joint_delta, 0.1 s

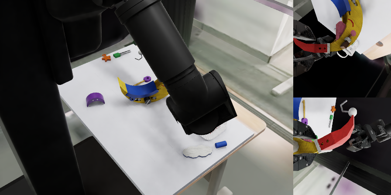R joints -14 -42 67 -74 -5 -41 -2, 346 -17 184, 46 87 -15, 85 -38 38, 34. L joints -65 51 -110 -74 170 58 -5, 331 75 244, -4 -94 -34, 63 -28 72, 43. Camera -320 -720 898, 45 58 -68, 79 -61 0

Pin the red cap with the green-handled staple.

R500500500500500500500466 L499509501503499510500501
